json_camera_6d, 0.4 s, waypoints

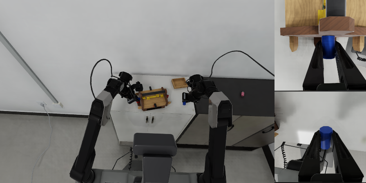R 311 65 1008, -21 37 90, 97 20 15, 17. L 1 49 998, 58 37 72, 19 80 -57, 18. Camera 927, 0 -56 -83
{"right": {"position": [0.311, 0.065, 1.008], "rotation": [0.129, -0.905, 0.405, 0.968, 0.203, 0.146], "gripper": 0.017}, "left": {"position": [0.001, 0.049, 0.998], "rotation": [0.791, -0.468, -0.394, 0.191, 0.801, -0.568], "gripper": 0.018}}

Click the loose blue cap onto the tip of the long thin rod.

{"right": {"position": [0.287, 0.047, 1.010], "rotation": [0.529, -0.776, 0.343, 0.819, 0.573, 0.033], "gripper": 0.000}, "left": {"position": [0.001, 0.049, 0.998], "rotation": [0.790, -0.469, -0.394, 0.191, 0.800, -0.569], "gripper": 0.006}}
